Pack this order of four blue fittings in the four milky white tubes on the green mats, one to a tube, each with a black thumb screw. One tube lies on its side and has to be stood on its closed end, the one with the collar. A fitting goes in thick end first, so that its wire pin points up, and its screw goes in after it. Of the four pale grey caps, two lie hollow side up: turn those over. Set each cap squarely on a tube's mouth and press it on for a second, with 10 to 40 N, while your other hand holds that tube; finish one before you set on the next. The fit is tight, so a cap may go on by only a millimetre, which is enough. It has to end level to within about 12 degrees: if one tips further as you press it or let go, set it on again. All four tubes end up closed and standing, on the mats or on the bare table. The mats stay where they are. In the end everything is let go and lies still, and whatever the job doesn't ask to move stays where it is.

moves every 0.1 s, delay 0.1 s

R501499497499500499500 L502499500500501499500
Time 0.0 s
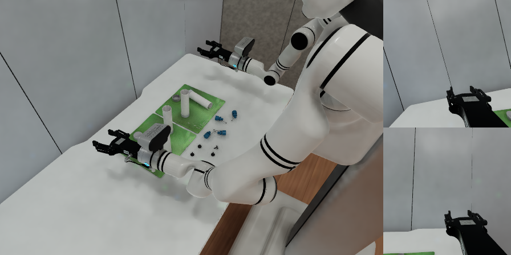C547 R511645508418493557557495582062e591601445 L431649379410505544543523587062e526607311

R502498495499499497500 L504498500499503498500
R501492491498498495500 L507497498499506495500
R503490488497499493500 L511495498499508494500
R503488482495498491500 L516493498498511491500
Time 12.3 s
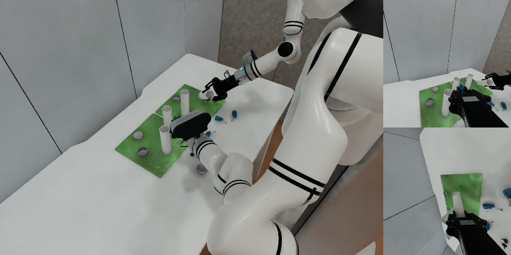C547 R513664445423563512549569446032e587573470 L486649396460534585587486547019e521591281

R504503501477519502490 L487499493505506513490
R505504501479517502490 L491500497504505509490
R502501500479517503490 L491501498503504508490
R504503500482515502490 L492502500503503507490
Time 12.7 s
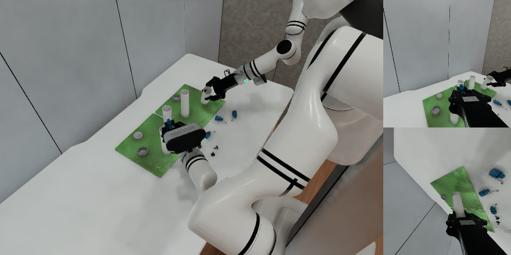C547 R513664445423563512525546415032e594576472 L481648393462522590591495540019e515589285

R503502501485513502490 L494502500503503506490
R502502500489510501490 L495501500502503504490
R502502499483514502490 L496502502502502503490e506508505
R501501498474521504490 L497503504502502503490e508510506
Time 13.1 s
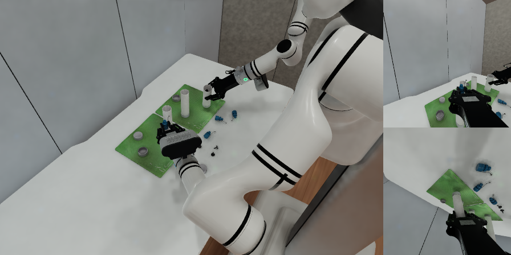C547 R513664446424563513506527404032e600579471 L478649393464516592593500537019e514591289

R504504497473521504490 L496505503
R504504497486511501490 L496502501
R503503498497503499490 L499499502
hold
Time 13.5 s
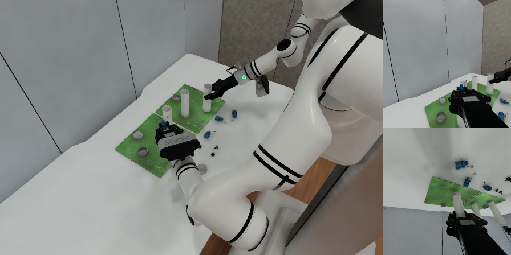C547 R514665446424564512484500401032e606583470 L477650394464514592593501536019e515594291

R499499497
R499499497
R499500498
hold
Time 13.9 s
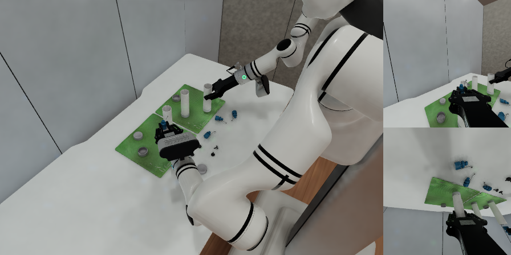C547 R514664446424564513484500401032e606583470 L477650394464514592593501536019e515594291

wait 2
R500502499 L500503500
R500504499 L500505501
R501508498 L501510502
R502511498499500501490 L502513502
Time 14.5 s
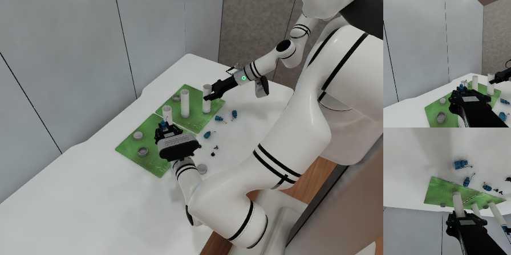C547 R513665446424564512484501401032e606584470 L476651395464514592593501536019e516595292

R502510498 L502511501
R503508499 L501508501
R501504500500500500522 L501505500e506505502
R501502500500500499522 L501504499e506504500
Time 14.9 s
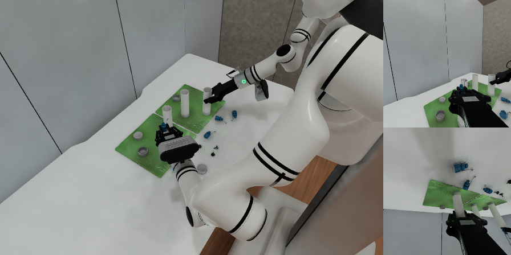C547 R514668445423563512485500401034e607586468 L477654396464513593593501536019e517597296

R501501501500501499517 L499505497
L500505498
L501504498
L501504498
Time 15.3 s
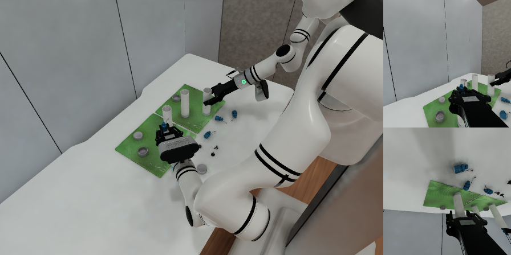C547 R514669445424564512484500401052e607586468 L477654396464513593593501536019e518598295

L500504498
L500504499499500500514
L500504499499500500507
L500504499
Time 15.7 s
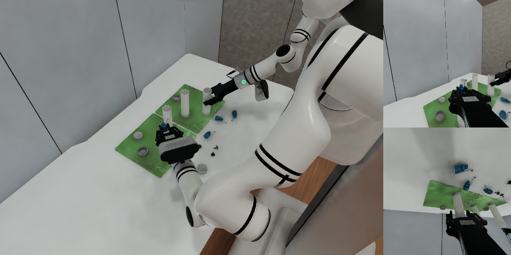C547 R514669445424564512484500401052e607586468 L477654395464513593593501536024e518598295

L500504499
L500503499
L500503499
R507495499 L501499498
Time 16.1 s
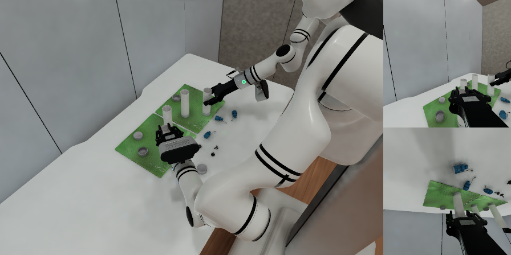C547 R514669445424564512484500401052e607586468 L477654396464513593593501536026e518597295

R513489498 L502495496498501500500
R521483497501496499500 L505492494496502499500
R525477497502492497500 L507489494495502499500
R518484502502495498500 L505489497
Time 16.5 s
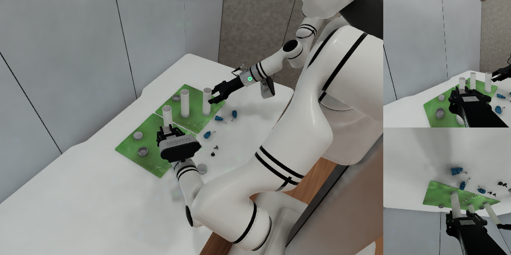C547 R519663442424564509488500401052e610582471 L479654393467519592594503533026e516594290

R509484501502491497496 L507490497497502499500
R507482494503485494500 L510492494494504499500
R500479491504482494494 L512496493491506498500
R495480489504481494500 L514502494490506498500
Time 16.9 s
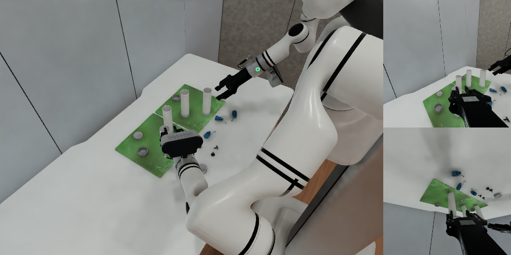C547 R524657439428569498505503400049e608570477 L483653390471528591596504529026e514587284

R492486483504481494494 L515507495490507498500
R489489481505481495500 L515509496490507498500
R489497478504481494494 L513511496489507498500
R488501479504481494500 L514511497490507498500
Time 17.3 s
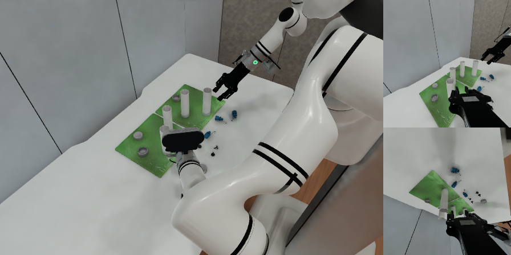C547 R522653431437576483532505405043e596554478 L488659387481545587598505519026e510580281

R488507480503481495495 L513511497490507498500
R489511480503481495500 L512512498489507498500
R493518484503481494500 L512512499489507498500
R493520486503480494500 L512513499490507497500
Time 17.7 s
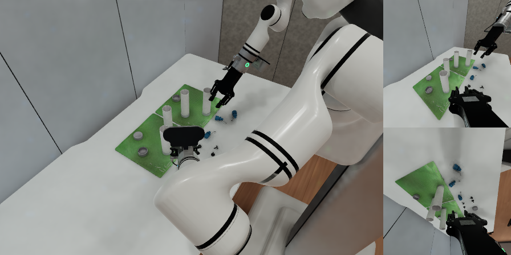C547 R520658424451582472556506417038e581547472 L493666384490561579600504509026e504575283

R495523490503481494500 L511514500490507497500
R495521491503482495500 L509512502491506499500
R498514493502488497500 L506506503495504500500e493498511
R498512494501491497500 L506503505498503499500
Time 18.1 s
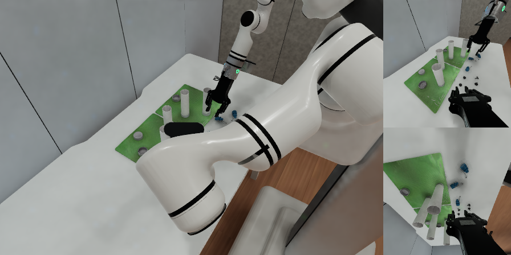C547 R518666421465587465575503434038e570547464 L497673382498572569600502500026e498571290

R500513496501492497500 L505503506499503499500
R498512496501492498500 L504503506499502499500
R500510496501493497500 L504501506499501499500
R499508498501495498500 L504500506499501499500
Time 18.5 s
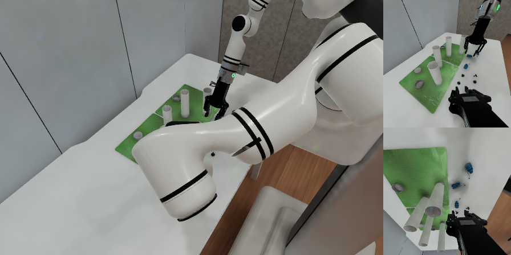C547 R518671420472589463581501442038e566550459 L498675382501575566600501497026e496571293

R498507497501496499500 L504499507
R500508498501497499500 L504500508501502499500
R500507498501497499500 L503502506500502499500
R499506498 L502499507
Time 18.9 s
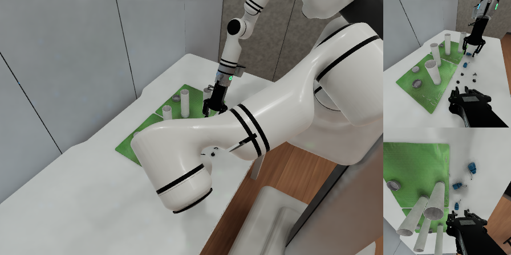C547 R518674419476589463584500446038e563553457 L499677382502577564600500496026e495570296

R499504499 L503497507
L502497506
R501501502 L502496506
R501500502 L502496506
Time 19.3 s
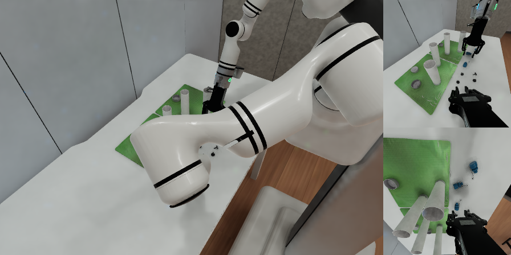C547 R517675418476590462585500447038e563554455 L499678382503577563600500495026e494570297

R501500502 L502496506
L501496505
L500497503
hold
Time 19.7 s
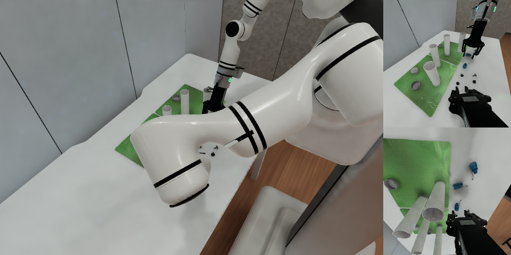C547 R517675418476590463585500447038e563554455 L500677383503576564600500495026e494570297

hold
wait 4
R499506498 L501500503497500500500
R499511497 L501499507495500500500
R499520493 L501501516492500501500
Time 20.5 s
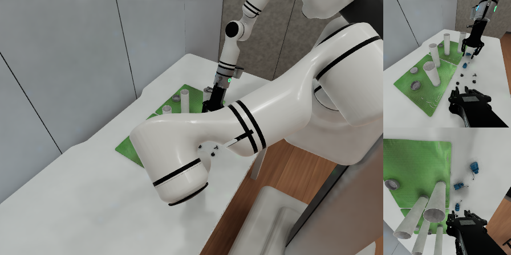C547 R517676418476590463585501447038e562555455 L500677384503578562600500495026e494570299

R499526490 L502506520489500501500
R499524488 L502512520489500500500
R500520489 L500518517490500501500
R499513492 L499519510493500501500e507521516
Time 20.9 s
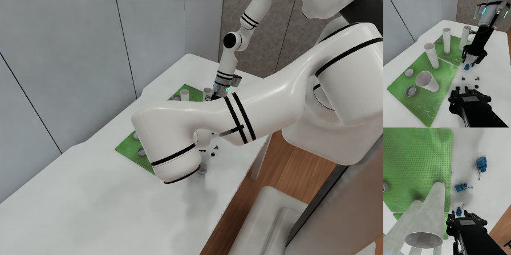C547 R516684416476590463585501447038e562563452 L500681391503586551600499495026e493573307

R500509494 L500516508497501501500e511523505
R500504496499499499493 L499511504
R501502498499499499493 L499507502
R500501499500500500486 L499504501500499500493
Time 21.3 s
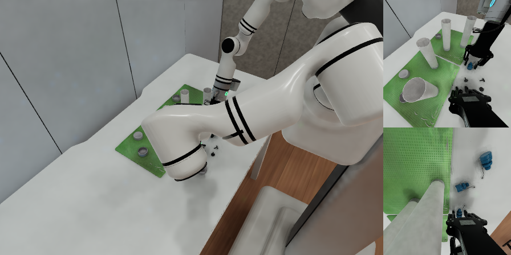C547 R515687414477590462585500448034e561566450 L501686394502588547600500494026e495579312

R501501499500500500486 L500502501500499500493
R501501499500500500486 L500501500500500500486
R500501499500500500487 L500500500500500500488
R500501500500500500488 L499500500500500500490
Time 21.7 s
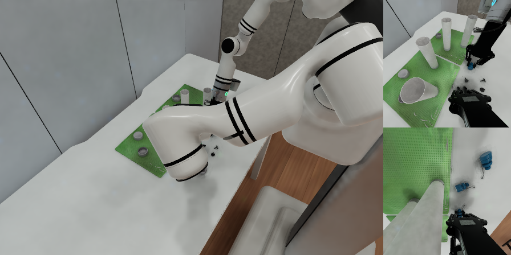C547 R515687414477590462585500448020e561567450 L501686394502588547600500495013e495580312

R500500500500500500493 L499500499500500500493
R500500500500500500493 L499500499500500500495
R500500500500500500493
hold
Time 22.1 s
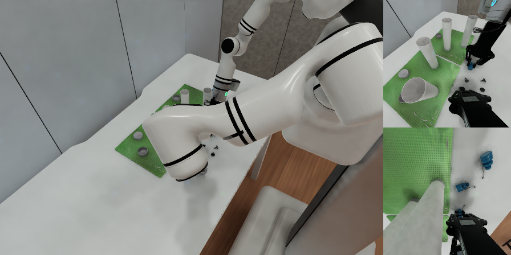C547 R515687414477590462585500448019e561566450 L500686394502588547600500495002e495580312

hold
R500494500
R500487500
R496473501 Le504506496
R493464503 Le505507496
R492469504
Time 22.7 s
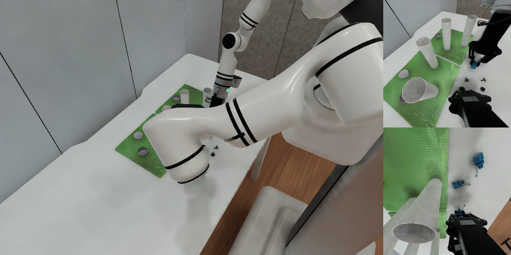C547 R516681413478590462585499448019e560560451 L500686394502588547600501495002e496580312

R492469505
R493465503
R491463503
R491462503
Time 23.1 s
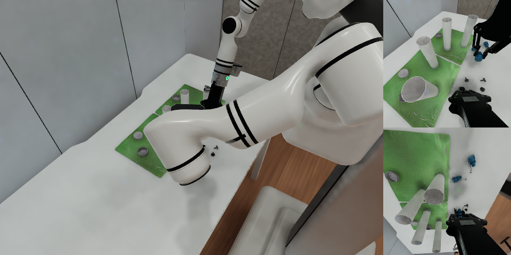C547 R515669414478590462585499448019e560548452 L500686394502588547600500495002e496581311

R492461502
R491463502
R491463502
R492461502
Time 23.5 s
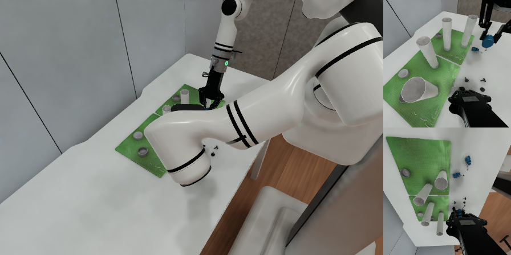C547 R513655415478590462585499448019e561536451 L500686394502588547600500495002e496581311

R492470501 Le503504498
R493480501 Le503505498
R497485500
R497490500505479509490
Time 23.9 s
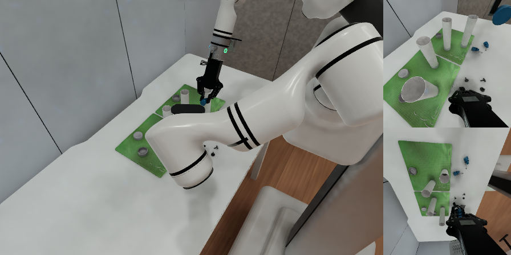C547 R511645415478590462585499448019e562529449 L500687394502588547600500495002e497582310

R498495500511458518490
R499498501512452521490
R500499502512452520490
R500500503512453520490
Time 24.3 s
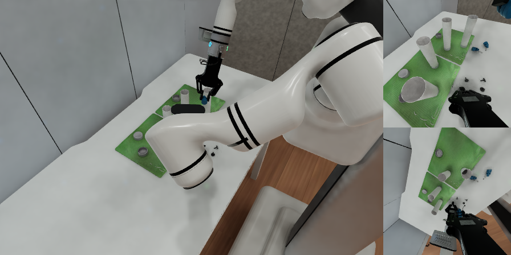C547 R510643414478590462596527506019e564529452 L500686394502588547600500495002e497582310

R499500502512453520490
R500500502512453520490 L500496500
R500500502512452520490 L499491500499499500498
R500500503512452520490 L497485500
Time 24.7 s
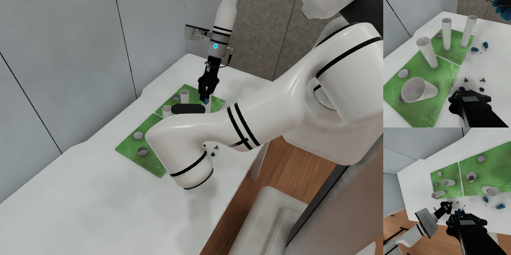C547 R510643414477590462555544571019e566531456 L501686394502588547600500496002e497582310

R500500503513453520490 L497481501499498500498
R500500503513453520490 L495475501498496500498
R500499501512452520490e509513513 L494470501497496500498
R496500503507473514490e509512513 L491467502496495501498
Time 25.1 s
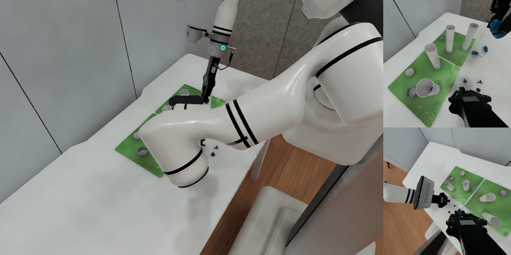C547 R510643414477590462478533592019e568535460 L499678393501590544600499501002e495578309

R493503508502495508490 L491467501496494500498e493487502
R482500506499501512490 L489466501496494500498e493486503
R473498505498501517490 L488467500496492500498
R470499507498501519490 L484469502496493500498
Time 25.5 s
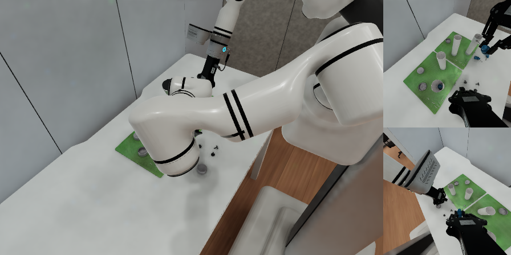C547 R505643415466586462460524589019e571540464 L495665393497592538599498511002e492572310

R470499507498501520490 L482472501495493500498
R471501506498502520490 L477476501495492500498
R472504505498502519490 L477479501495493500498
R473507504498502518490 L474486502496493500498
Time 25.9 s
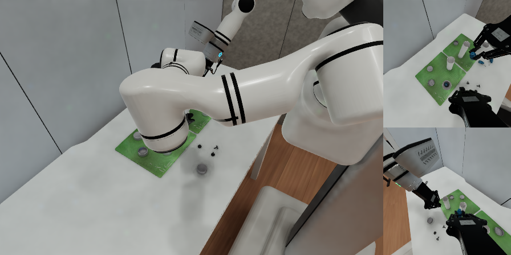C547 R491642418443572460455513588019e577550469 L488655393495595531598499521002e489564315

R477510506498502516490 L475491504497494500498
R489512504498501510490 L483496503498496500498
R494516501497502506490 L491498503499498500498
R493514498498501506490 L495499503499498500498
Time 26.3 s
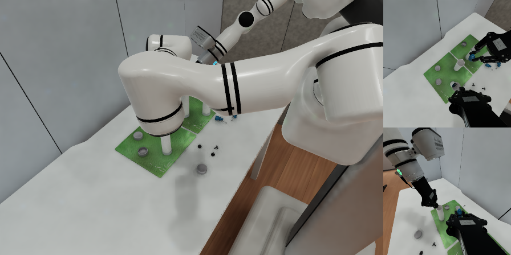C547 R482644420428557460454504589019e585570470 L480652394493596527596500528002e488561319

R493514498498501506490 L494499503
R496513497498501504490 L495499503
R497511496498501503490 L496500502499499500498
R498505497 L498499502
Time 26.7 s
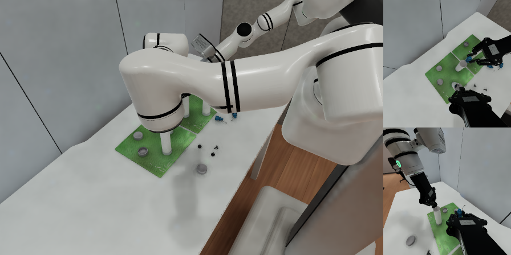C547 R479647420423550460454500589019e590584465 L478652395492596526595500530002e488561320

R498505498 L499500502
R496504498499500501490 L497501502
R494504498499500502490 L496501503500499500498
R496507496499500501490 L496501503
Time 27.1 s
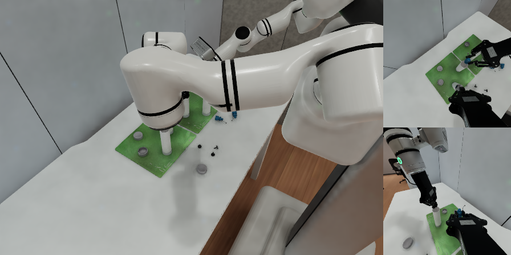C547 R477649419422548460454499589019e591589461 L477652395492597525595500530002e488561321

R498504497 L498500502
hold
L500499502
hold
